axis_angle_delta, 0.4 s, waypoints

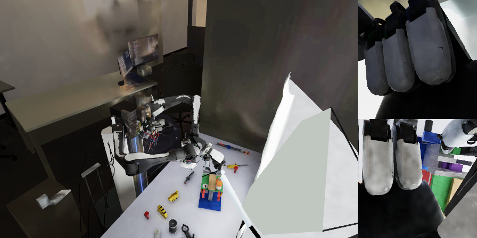R 351 77 255, 18 97 -16, 31 10 94, 90, tips 29 131 76, 31 15 84, 22 77 10, 38 76 -3, 52 74 -17. L 475 93 110, 25 -74 -62, 94 33 -2, 18, tips 33 -90 73, 34 -46 75, 21 -71 12, 36 -70 -1, 51 -70 -13. Camera 782 -809 1092, -45 72 -53, 85 53 0

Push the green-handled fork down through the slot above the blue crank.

right position: 0.0 0.0 0.0; gripper: 9.4; thumb: 0.0 -0.1 0.0; index: 0.0 0.0 0.0
left position: -0.1 0.0 0.0; rotation: 0.79 0.54 0.31 0.7; gripper: 3.7; thumb: -0.1 -0.6 0.2; index: 0.0 0.4 0.2
